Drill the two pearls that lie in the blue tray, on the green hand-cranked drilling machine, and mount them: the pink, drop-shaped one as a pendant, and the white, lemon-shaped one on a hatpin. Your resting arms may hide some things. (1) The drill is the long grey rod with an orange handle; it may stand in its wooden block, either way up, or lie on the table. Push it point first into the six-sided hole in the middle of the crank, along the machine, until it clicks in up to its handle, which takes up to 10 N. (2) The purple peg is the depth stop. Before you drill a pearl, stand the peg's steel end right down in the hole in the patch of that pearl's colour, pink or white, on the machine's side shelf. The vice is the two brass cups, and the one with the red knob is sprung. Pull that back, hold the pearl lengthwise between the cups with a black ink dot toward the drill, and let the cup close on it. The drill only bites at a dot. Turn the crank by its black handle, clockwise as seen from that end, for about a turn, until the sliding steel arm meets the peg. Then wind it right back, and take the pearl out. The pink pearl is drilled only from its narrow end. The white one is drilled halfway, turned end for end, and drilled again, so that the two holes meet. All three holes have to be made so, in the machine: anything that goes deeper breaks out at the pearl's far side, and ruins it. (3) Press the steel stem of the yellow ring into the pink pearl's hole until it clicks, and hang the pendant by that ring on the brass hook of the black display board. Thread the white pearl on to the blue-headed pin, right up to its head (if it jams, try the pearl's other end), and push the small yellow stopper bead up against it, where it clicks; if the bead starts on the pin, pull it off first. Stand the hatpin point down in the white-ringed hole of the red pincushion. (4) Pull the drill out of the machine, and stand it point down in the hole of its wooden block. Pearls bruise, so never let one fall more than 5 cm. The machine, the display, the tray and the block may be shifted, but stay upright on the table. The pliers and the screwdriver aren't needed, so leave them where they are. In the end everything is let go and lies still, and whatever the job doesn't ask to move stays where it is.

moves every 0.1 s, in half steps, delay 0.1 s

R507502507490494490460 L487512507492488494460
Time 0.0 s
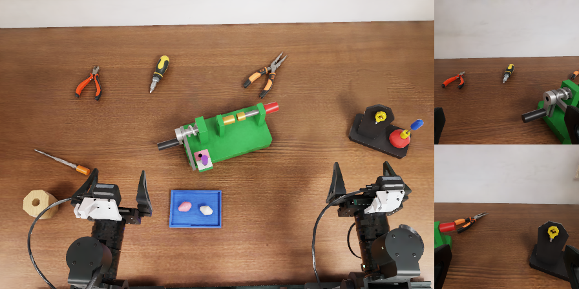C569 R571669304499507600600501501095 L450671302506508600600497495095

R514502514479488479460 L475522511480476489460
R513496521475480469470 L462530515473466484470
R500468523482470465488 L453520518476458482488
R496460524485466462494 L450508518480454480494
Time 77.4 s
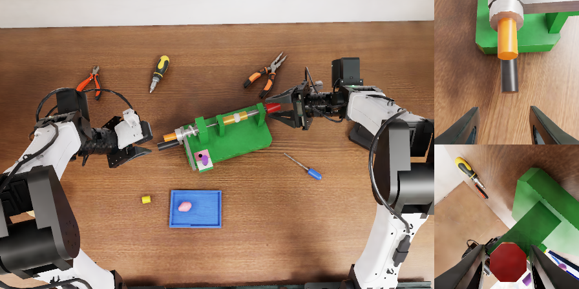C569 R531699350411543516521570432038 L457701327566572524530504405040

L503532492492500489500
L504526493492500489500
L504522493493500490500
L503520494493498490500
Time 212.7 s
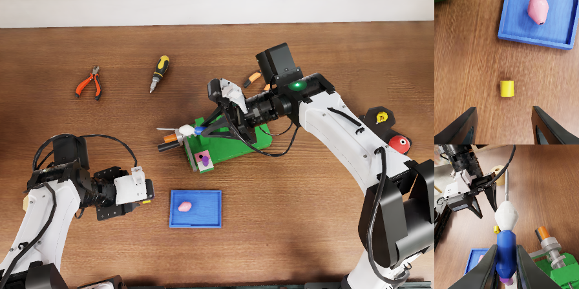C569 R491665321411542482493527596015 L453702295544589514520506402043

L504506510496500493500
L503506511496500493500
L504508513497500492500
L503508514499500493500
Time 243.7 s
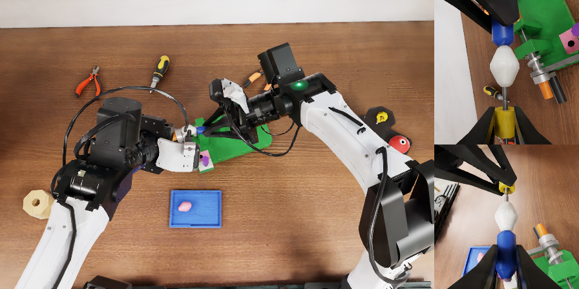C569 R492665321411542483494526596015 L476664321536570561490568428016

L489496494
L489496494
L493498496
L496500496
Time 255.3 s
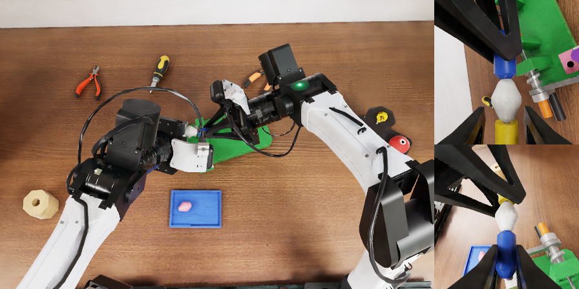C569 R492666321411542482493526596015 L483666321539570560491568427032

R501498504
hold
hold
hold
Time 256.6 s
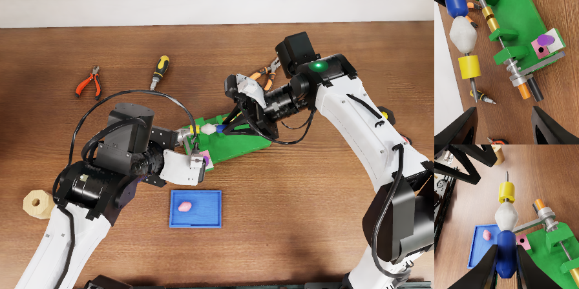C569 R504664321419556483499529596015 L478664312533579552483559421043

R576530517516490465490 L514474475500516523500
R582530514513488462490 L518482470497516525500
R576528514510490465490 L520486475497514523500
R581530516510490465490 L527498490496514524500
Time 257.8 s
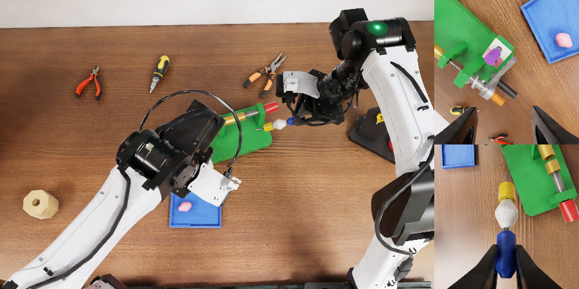C569 R540667328460591489507514599015 L487671305506596528447527419043

R589526507500490460490 L537524526491516525500
R595524505500490458490 L537524528491516525500
R588522503499492462490 L535524527493516524500
R592522502497492460490 L525536526494514523500
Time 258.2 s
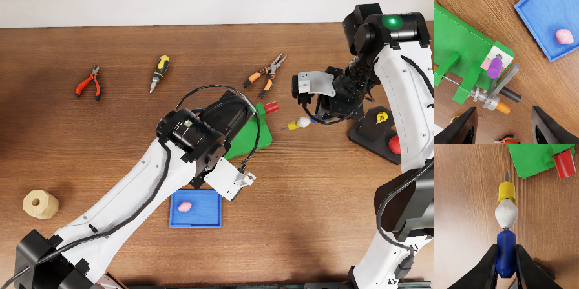C569 R553668330477597492508510599015 L491676308494598521439513422043

R596520503497492458490 L521544524494514520500
R588518503497492460490 L517544523496512518500
R592518505496492459490 L517528517497510511500
R598518505496490456490 L516508513501508504500
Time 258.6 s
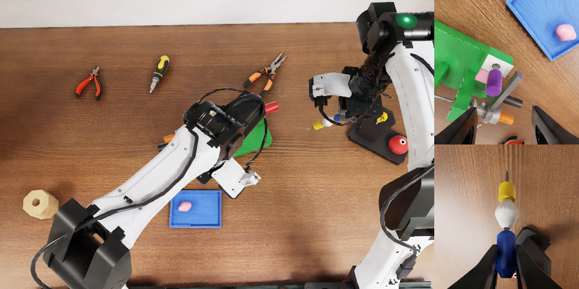C569 R565669331495600494509506599015 L492684310484597515434501425043

R590518503496492459490 L518496513504506501500
R595518505496492459490 L518496510504506499500
R598520502493492456490 L518496510504504499500
R592522496490492459490 L517498509
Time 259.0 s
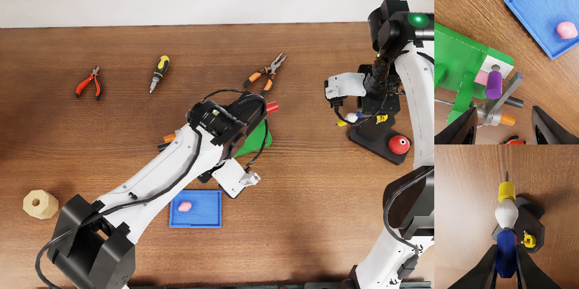C569 R578669334513599498509500600015 L492684311483597515433500426043

R595524493489492458490 L516500507
R599524492489492455490 L510502504
R591522489489492458490 L506502503
R592516485489492458490 L503502503
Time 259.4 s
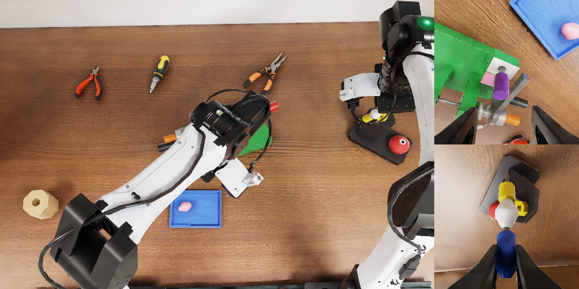C569 R591671337531595501508496600015 L494684311483597517432501427043

R588510486490492459490
R583504485489494460490
R572498479489496466490
R569504471486496466490
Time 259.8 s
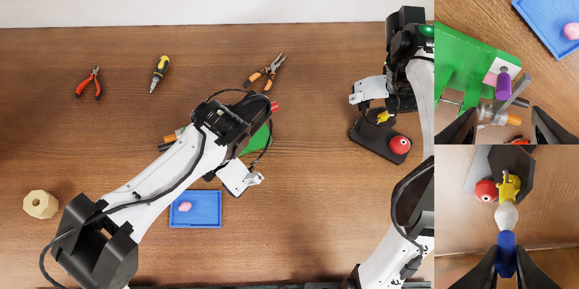C569 R599674340542590504505493600015 L494684312483597517432501427043

R572510471486498466490
R572514468485500465490
R571518466483502466490
R567522465482504470490
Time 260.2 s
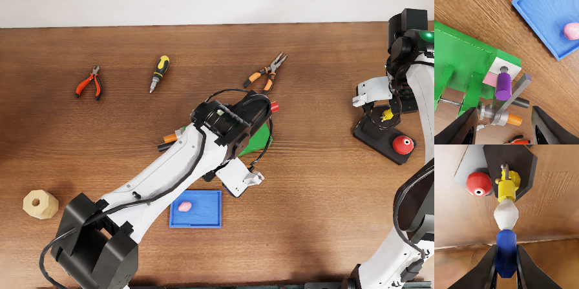C569 R603674341548587508502489599015 L494684312483597517432501427043

R567524465480506472490
R565528463480506472490
R565530463480506472490
R561532462479506473490
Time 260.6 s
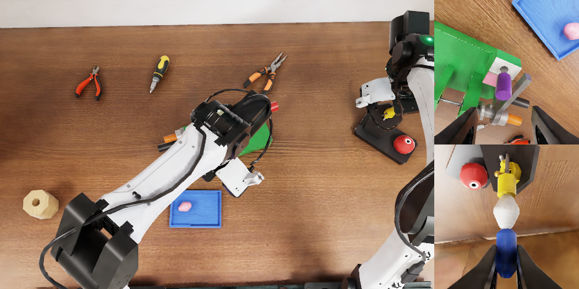C569 R606674342553584511501487599015 L494684312483597517432501427043

R552532459475504477490
R545532458475504480490
R543532458475504483490
R543532458475504483490
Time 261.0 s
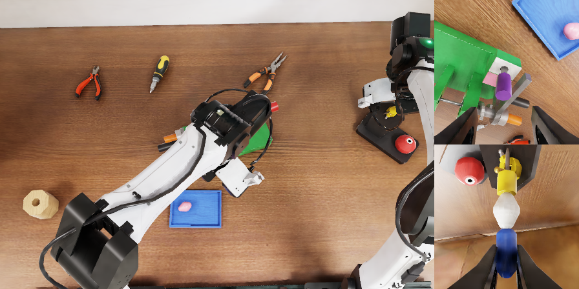C569 R608674342555582511501485599015 L494684312483597517432501427043

R543532458475504483490
R543532458475504483490
R541532456475504483490
R541532456475504483490
R528520469482504487490 L499508501499488501500
R516508482487502493490 L499514504500474503500
R504496493493502496490 L500520506501462501500
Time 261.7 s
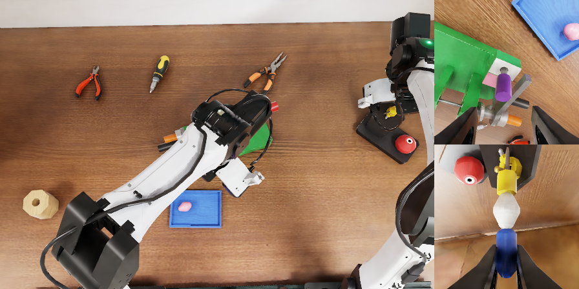C569 R608674342556582512501485599015 L494685312483597516433500426043

R493484507501500499490 L499516507503456500500
R494472508 L494514506503452500500
R499468501 L494512506504450501500
R499466499 L491516506504462501500
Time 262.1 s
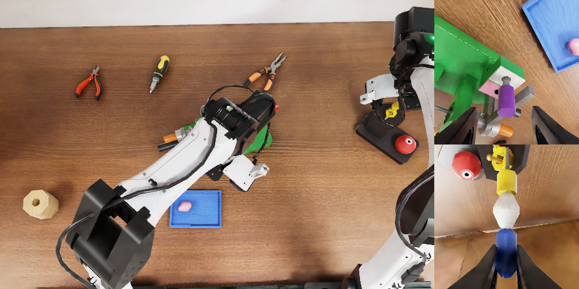C569 R608670343556582513502484599015 L494689313479597513448500415043

R499472499 L491518506503474500500
R499484499493500499490 L490516504503486500500
R499494499493500499490 L489514503503490500500
R499500499493500499490 L484516499499492501500
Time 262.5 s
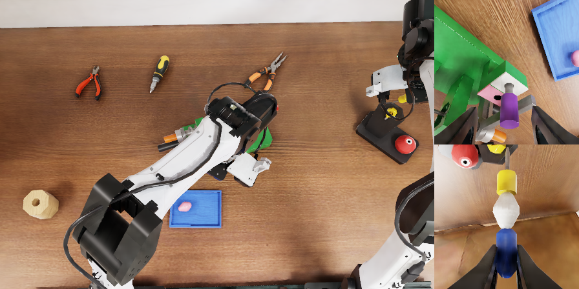C569 R608662343556582514502482598015 L495692313478597512457501410043

R499500496493500499490 L483514497497492503500
R499498496493500499490 L482514499499492501500
R500498497493498499490 L482516499499492501500
R499504499493498499490 L482512496497494503500
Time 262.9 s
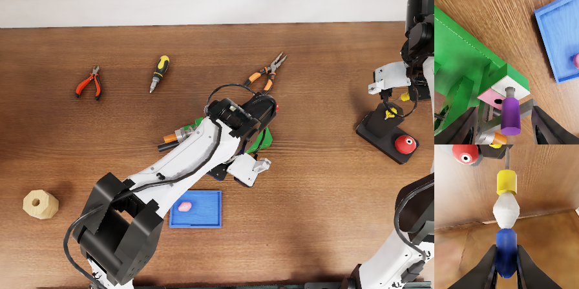C569 R608659342556582514502482598015 L495693314478597512457502410043

R499512499490498499490 L483510497497494503500
R499516496490500499490 L484512499499494501500
R499516499490498499490 L484512499497494503500
R500516497490498499490 L483510497497494503500
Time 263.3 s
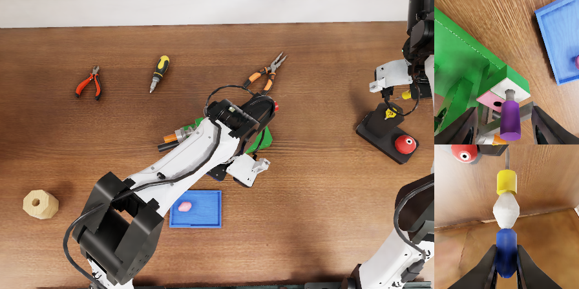C569 R608658343556582514502481598015 L495694314478597512457502410043

R499516496490498499490 L483508497497494503500
R499514499493498499490 L483508497497494503500
R499508499 L483508497497494503500
R499504499 L483508497497494503500
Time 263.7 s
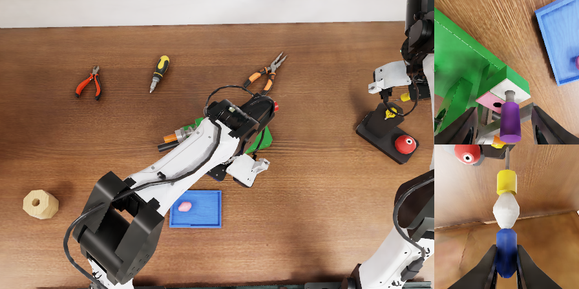C569 R608660343555582512502484599015 L494694314478597512458502409043

R499504499 L486506497
R500504497 L492504497
R500504497 L497502497
R503504497
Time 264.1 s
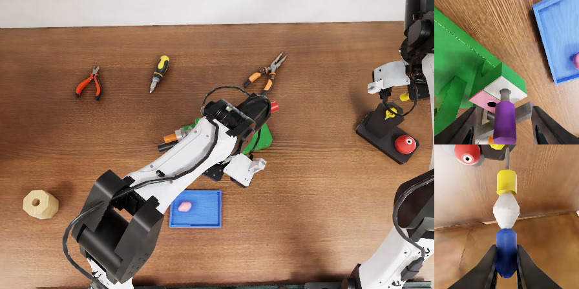C569 R607660343555582512502484599015 L493695314477597511459500409043

R503504497
R503504497
R500504497
R500504497
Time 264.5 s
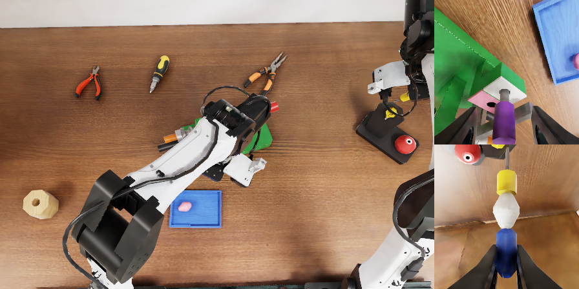C569 R608660342556582512501484599015 L493695313477597511460500408043

hold
hold
hold
hold
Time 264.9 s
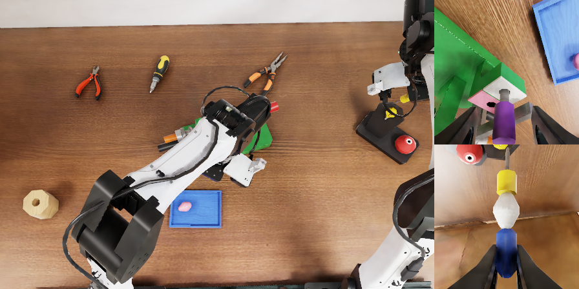C569 R608661342556582511501485599015 L493695313477597511460500408043

R507498487497500489490 L500498500500500500463
R513496476493498479490 L500498500500500500463
R517488466493496470490 L501500501500500500484
R521468462499496467490 L501500501501500499492
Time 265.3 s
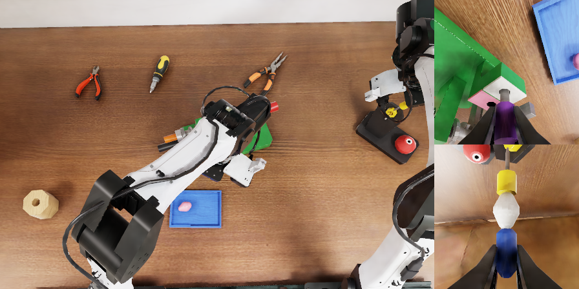C569 R608665340560580507500492600015 L493695313477597511460500408015

R524452456503496463490 L501498501501500499492
R526448455502496462490 L500498500500500500492
R526452455500494460490
R526458458497494460490
